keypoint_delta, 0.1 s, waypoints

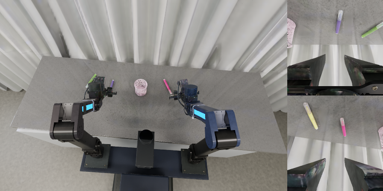R 237 838 462, -6 64 76, -99 7 -13, 40. L -231 848 479, 6 66 75, -100 0 8, 41. Camera 1015, 1 89 45, 100 -1 0

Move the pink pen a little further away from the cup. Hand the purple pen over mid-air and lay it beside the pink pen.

R496520531490524479500523474 L500511531506523479496523477
